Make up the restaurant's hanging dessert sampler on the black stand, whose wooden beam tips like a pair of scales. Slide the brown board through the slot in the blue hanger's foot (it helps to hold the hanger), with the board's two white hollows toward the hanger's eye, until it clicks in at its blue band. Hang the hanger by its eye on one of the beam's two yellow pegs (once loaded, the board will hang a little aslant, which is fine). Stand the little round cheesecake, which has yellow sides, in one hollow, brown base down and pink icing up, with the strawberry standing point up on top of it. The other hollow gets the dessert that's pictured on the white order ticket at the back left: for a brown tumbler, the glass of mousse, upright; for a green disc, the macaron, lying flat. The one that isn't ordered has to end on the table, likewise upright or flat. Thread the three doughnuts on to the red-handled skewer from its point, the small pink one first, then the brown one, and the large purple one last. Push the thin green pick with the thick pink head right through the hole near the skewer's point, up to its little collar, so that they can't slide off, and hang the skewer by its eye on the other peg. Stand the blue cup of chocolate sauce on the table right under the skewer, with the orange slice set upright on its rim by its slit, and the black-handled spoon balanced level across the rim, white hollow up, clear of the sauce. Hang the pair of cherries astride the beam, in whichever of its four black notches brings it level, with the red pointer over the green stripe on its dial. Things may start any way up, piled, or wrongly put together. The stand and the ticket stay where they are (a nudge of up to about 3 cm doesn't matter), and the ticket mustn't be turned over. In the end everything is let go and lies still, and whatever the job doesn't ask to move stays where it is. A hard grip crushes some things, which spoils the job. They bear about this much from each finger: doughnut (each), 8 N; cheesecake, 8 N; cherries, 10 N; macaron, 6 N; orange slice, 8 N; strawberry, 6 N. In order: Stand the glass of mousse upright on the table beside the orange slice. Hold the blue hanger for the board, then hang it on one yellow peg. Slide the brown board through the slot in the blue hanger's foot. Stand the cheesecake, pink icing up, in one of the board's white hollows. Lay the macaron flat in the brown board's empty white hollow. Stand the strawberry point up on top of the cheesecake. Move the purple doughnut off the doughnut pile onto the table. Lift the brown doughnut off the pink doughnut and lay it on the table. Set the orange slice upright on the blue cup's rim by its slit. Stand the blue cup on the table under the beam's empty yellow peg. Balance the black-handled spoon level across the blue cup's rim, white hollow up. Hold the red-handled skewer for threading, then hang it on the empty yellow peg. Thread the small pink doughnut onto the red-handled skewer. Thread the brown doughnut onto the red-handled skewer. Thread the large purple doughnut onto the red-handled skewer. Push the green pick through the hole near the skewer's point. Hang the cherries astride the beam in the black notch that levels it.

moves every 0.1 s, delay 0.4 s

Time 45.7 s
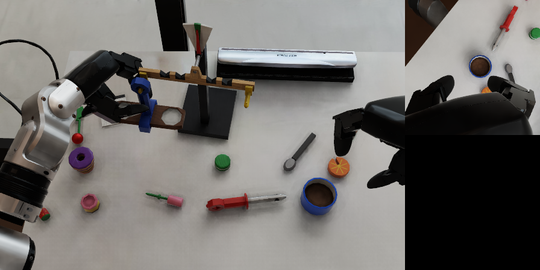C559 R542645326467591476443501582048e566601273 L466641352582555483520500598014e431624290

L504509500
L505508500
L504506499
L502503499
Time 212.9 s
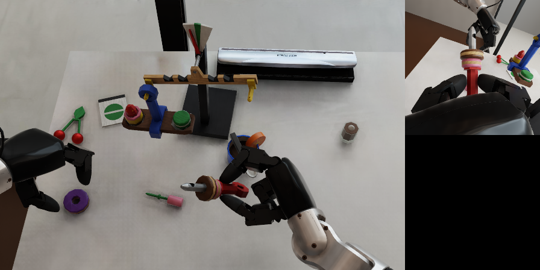C559 R496651321404527507498469595014e555632266 L436663326536586464569501572045e418625275

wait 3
L501507499500500500509
L502513498500500500509
L502518497499500501508
L502518496498500502506
L502515496498500502506
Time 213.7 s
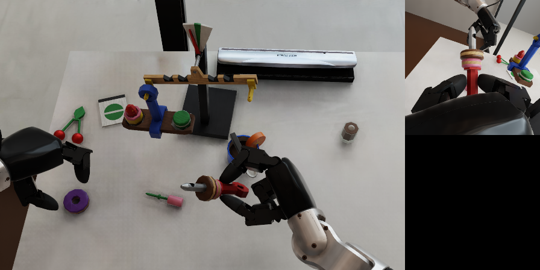C559 R496651321404527507498469595014e555632266 L436662326537586466568499573045e418625275

L502513496498500501505
L501513496498500501505
L501514496498500501505
L502513496499501501505
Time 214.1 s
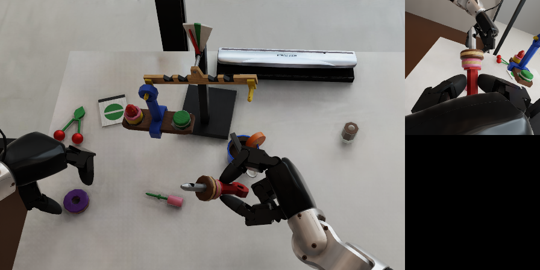C559 R496651321404527507498469595014e555632266 L436666326538586467568498573048e419626275

L502509497499501501505
L502506498499501501505
L502504498
L501504498
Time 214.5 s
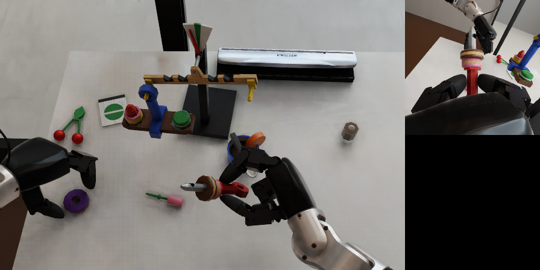C559 R496651321404527507498469595014e555632266 L436669326538586467567499574049e419627275

L501504498
L501504498
L501502498
hold
hold
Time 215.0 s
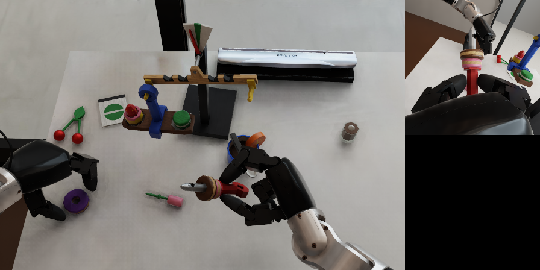C559 R496651321404527507498469595014e555632266 L436670325538586467567499574049e420627275

hold
hold
L500501500499500500495
L500501500499500500495
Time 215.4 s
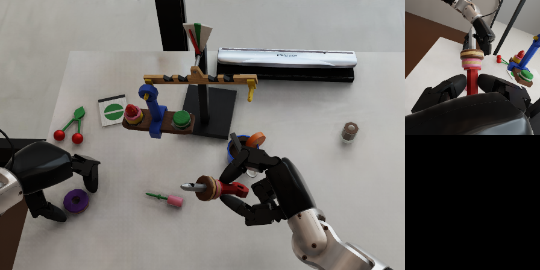C559 R496651321404527507498469595014e555632266 L437671325538586466567499574049e420627276

L500501500500500500495
L500500500500500500495
L500500500500500500495
L500500500500500500495
L500500500500500500495
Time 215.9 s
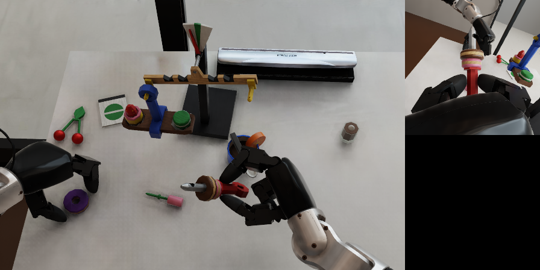C559 R496651321404527507498469595014e555632266 L437671325537586466568500574049e420627276

L500500500500500500495
L500500500500500500495
L500500500500500500495
L500500500500500500495
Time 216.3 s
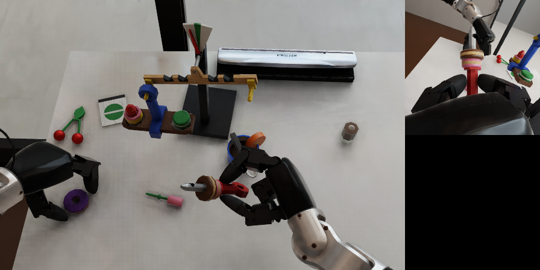C559 R496651321404527507498469595014e555632266 L437671325537586465568500573044e420627276

L500500500500500500495
L500500500500500500495
L500500500500500500495
hold
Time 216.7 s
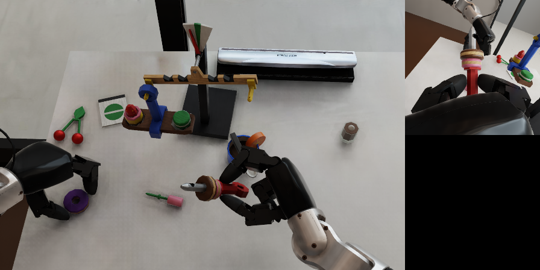C559 R496651321404527507498469595014e555632266 L437671325537586465568500573040e420627276

hold
L500500500500500500509
hold
hold
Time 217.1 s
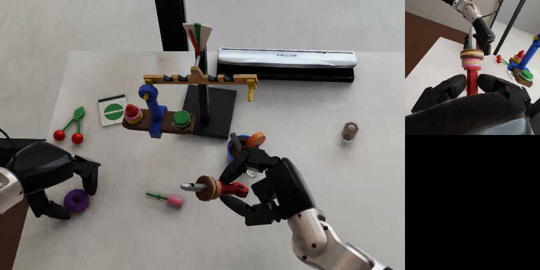C559 R496651321404527507498469595014e555632266 L437671325537586465568500573038e420627276

hold
hold
hold
L499487498
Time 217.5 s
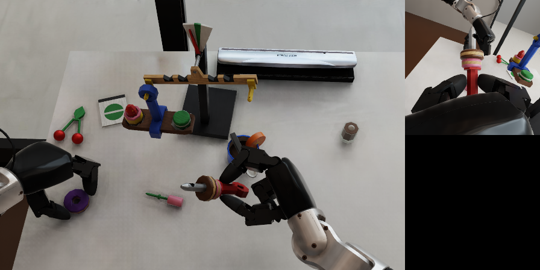C559 R496651321404527507498469595014e555632266 L437671325537586465568500573038e419627275

L497474497
L503461490503499492500
L510456485507499484500
L517454479508499479500
L521451481511499477500
L528453484511499477500
L533454488511499477500
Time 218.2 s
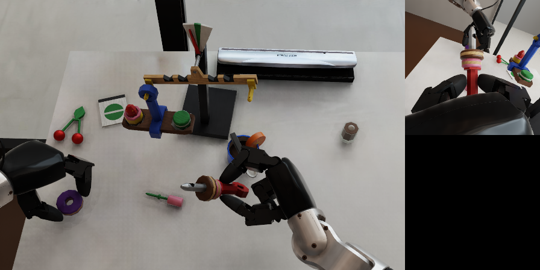C559 R496651321404527507498469595014e555632266 L437663320542584465567497574038e416626268

L536460494510499480500
L536468497508498482500
L531475499507498485500
L531480501505498486500
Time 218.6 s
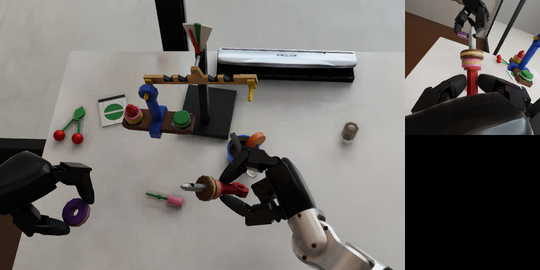C559 R496651321404527507498469595014e555632266 L444651313561574472563476573038e413626258

L534482503505499487500
L536485503504499487500
L526491502503500492500
L522493502503500494500
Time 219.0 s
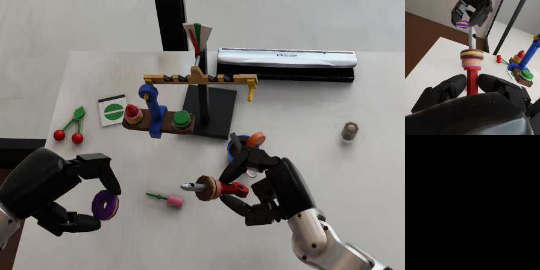C559 R496651321404527507498469595014e555632266 L457641311576561479555457571038e415629254

L520494501503500494500
L520494501502500494500
L516495500502500495500
L513496500502500496500
